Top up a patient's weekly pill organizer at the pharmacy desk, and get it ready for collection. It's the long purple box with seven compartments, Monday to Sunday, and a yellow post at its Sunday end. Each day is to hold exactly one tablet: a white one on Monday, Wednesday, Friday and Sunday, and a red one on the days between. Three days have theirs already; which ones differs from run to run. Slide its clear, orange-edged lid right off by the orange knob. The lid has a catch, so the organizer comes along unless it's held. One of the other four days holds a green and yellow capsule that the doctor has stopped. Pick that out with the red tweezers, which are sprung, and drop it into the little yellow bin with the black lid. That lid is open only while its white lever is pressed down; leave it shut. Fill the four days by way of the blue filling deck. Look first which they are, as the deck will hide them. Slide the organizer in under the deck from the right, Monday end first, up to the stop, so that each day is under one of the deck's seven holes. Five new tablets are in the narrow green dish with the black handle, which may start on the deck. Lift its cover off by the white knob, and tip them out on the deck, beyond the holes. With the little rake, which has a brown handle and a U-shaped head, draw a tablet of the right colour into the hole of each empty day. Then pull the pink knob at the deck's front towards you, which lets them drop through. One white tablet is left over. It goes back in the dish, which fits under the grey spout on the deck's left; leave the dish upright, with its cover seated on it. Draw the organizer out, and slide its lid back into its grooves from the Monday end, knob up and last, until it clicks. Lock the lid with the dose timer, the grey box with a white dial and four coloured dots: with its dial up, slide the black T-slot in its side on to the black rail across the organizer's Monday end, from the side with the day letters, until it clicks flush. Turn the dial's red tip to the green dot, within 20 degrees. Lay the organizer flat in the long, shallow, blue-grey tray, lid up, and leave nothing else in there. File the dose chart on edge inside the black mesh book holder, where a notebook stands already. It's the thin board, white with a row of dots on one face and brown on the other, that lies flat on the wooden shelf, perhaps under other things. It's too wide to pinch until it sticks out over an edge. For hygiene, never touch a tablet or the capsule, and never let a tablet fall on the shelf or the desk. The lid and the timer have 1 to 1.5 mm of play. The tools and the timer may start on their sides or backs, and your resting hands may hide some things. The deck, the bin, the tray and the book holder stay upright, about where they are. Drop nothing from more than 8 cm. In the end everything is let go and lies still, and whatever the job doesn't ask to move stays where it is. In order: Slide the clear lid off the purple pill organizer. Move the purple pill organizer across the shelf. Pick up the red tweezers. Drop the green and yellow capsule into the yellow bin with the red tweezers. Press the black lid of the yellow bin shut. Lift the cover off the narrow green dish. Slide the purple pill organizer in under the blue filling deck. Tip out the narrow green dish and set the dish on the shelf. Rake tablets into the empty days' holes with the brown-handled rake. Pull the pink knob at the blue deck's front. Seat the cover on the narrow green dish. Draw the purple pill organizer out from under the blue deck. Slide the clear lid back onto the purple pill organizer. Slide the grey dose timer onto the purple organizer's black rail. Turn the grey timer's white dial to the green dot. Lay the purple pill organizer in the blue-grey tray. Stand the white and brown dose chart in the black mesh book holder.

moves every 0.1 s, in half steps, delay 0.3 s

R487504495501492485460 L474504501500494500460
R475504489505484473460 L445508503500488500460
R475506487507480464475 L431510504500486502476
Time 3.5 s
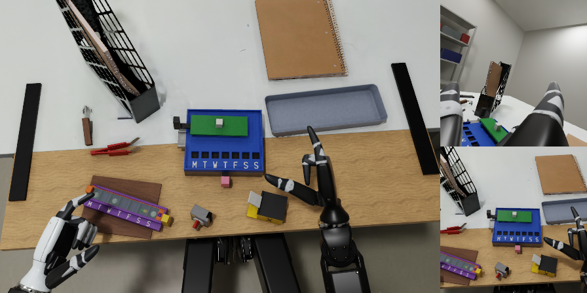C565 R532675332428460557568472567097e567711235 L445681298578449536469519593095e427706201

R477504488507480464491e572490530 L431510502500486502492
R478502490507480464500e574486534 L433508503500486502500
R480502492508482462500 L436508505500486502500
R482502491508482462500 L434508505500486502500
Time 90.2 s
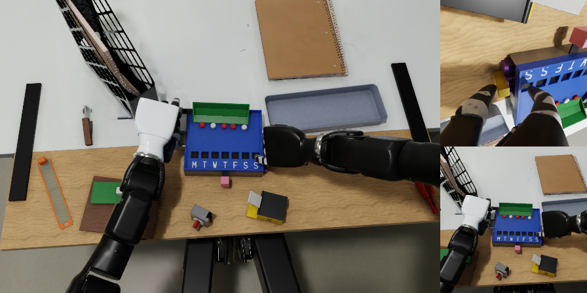C565 R526714343469589534405468500040e593635300 L475707366536572558499437578017e443698264

R497496505 L493464506471500500490
R497496505 L491464508471500500490
R497498505 L494462509471500500490
R497496505 L494460511472500502490
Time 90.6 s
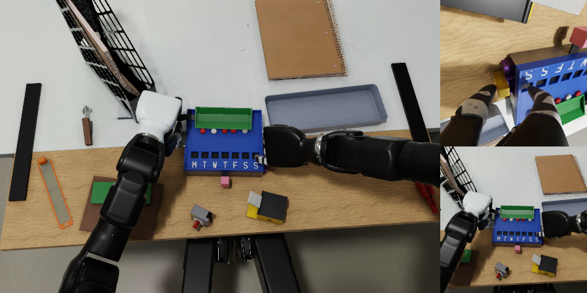C565 R526714343469589534405468500040e593635300 L476706363537585536500461592017e443693271

R496496503 L496460511474498501490
R495496503 L498460511471498500490
R497496505 L498466513485500499490
R497496505 L499468516
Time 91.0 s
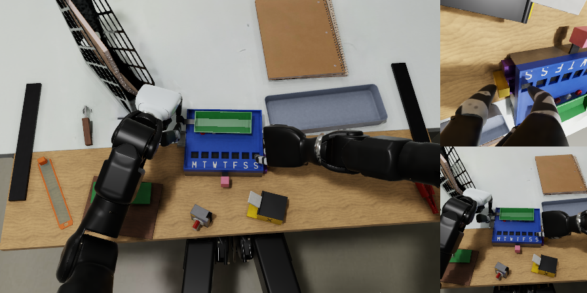C565 R526714343469589534405468500040e593635300 L476705362537592513500486599017e443685279

R497496505 L498478511
R496496503 L497482507
R496498503 L495484507
R497498505 L495488507
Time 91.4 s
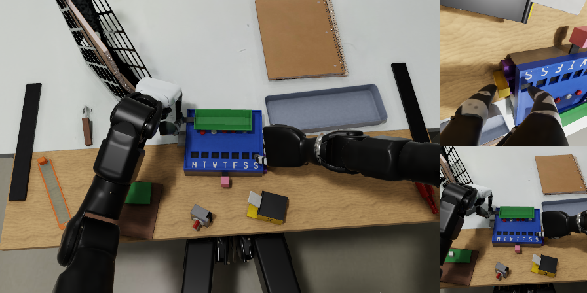C565 R526714343469589534405468500040e593635300 L476702362537593503500497600017e445679285

R497496505 L499490504
R496496503 L500496502
R496496503
R497496505
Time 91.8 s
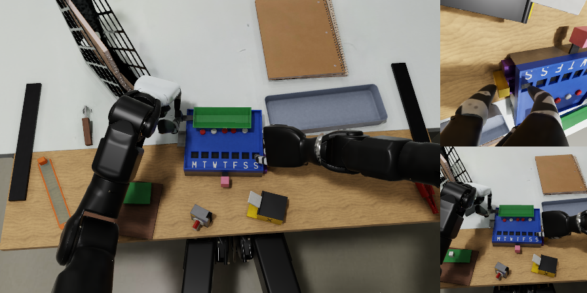C565 R526714343469589534405468500040e593635300 L475701363537593504500496600016e444678285

R497496505
R497496505
R497496505
R507492505500500502494 L498470500
R517486503500500500494 L498440500
R525482501 L497416507
R525486503 L499438506
R542466494502504489500 L499424506e480452522
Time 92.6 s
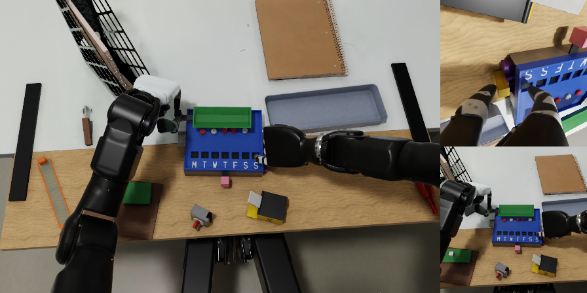C565 R526714343469589533406467500040e593635300 L475698362537593503500497600016e444677286

R559446478502502479500 L500404502e475432530
R566426474503502475500 L487384507
R571418477505504474500 L485376507505498503490
R569418476505502474500 L460402502503498505490e432394516
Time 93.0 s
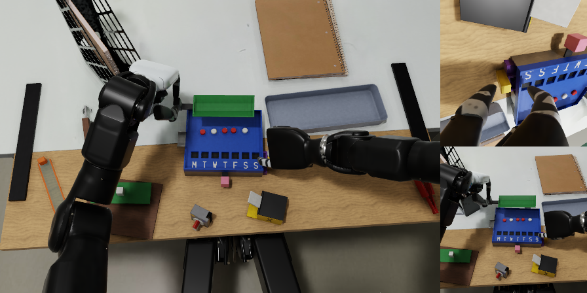C565 R528710339471590532405470499040e596630299 L476685362538592502501498600016e442669290

R569418476505502474500 L433420502502496508490
R545444493505504485500e527448474 L416448497499494506490
R524470505505502495500e520480486 L416472491497496505490
R520494506 L424490489497498505490
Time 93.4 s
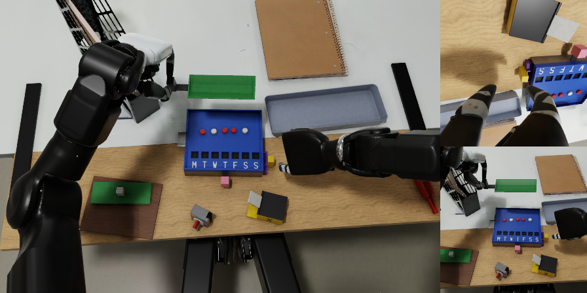C565 R539698331487594532401487499040e602615296 L473665362538592501503498600016e432652294

R519502504 L424500489495498503490e442470475
R515502505 L424506487493498504490e439468472
R515502503 L406504491495494507490
R511500502 L438498494
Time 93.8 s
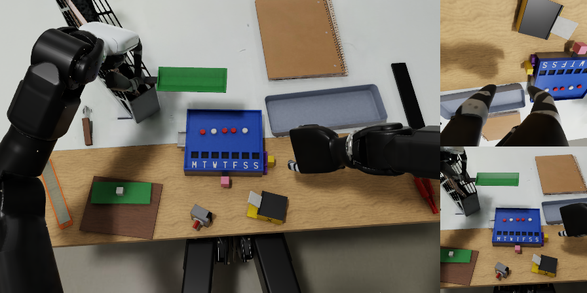C565 R541692331490594533401490498040e604609293 L460660360537593500503499600016e422644292

R507500503 L443504493496498503490
R504500501 L436510489e457472472
L434512489494498501490e455468470
L418528490493494507490
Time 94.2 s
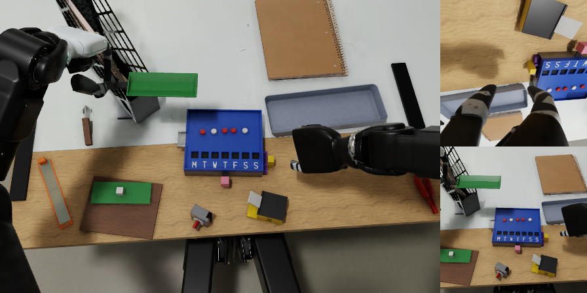C565 R543692331491594533400491499040e605609293 L447660358534594497501503600016e412640287

L433538493
L460536492
L472558492494498501490e480506482
L485572495e485512485
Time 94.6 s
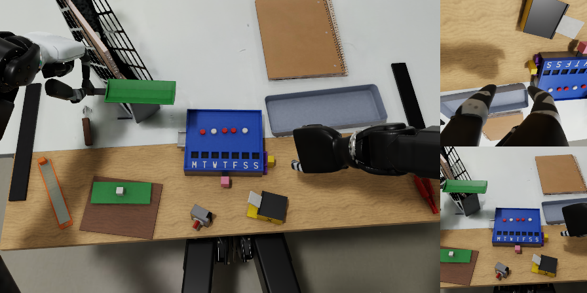C565 R543692331491594533400491500040e605609293 L436663356534594494502505600016e406637283

L480574494
L487578495
L491586496
L495592495
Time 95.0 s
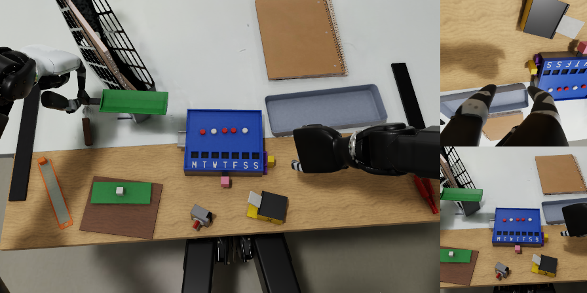C565 R543692331491594533400491499040e605609293 L432672355534594493503506600016e403639280

L499566494
L501566494
Re492492502 L500574498
Re492492502 L501584496
